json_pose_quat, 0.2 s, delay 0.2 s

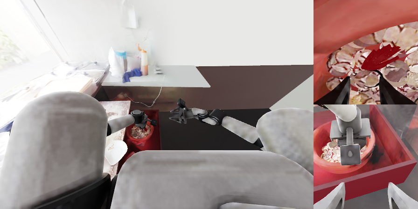R 435 -39 36, 22 87 -44, 97 -25 -1, 45. L 448 169 -129, 2 6 -100, -98 18 -1, 31. Base. Camera 64 58 513, 70 0 -71, 0 -100 0
{"right": {"position": [0.435, -0.039, 0.036], "rotation": [0.327, -0.673, -0.517, -0.416], "gripper": 0.045}, "left": {"position": [0.448, 0.169, -0.129], "rotation": [0.030, -0.641, 0.767, 0.017], "gripper": 0.031}, "base": [0.000, 0.000, 0.000]}

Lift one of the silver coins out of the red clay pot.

{"right": {"gripper": 0.046}, "left": {"position": [0.447, 0.170, -0.131], "rotation": [0.029, -0.641, 0.767, 0.019], "gripper": 0.030}}
